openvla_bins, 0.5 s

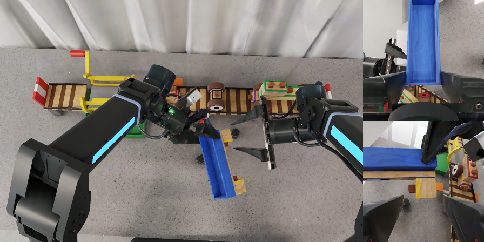R 137 38 667, -85 14 51, -11 -99 8, 57. L 68 44 656, 82 43 39, -53 28 80, 52. Camera 845, -1 -33 -94

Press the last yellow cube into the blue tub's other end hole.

130 127 126 128 128 128 177 99 133 138 89 89 87 35
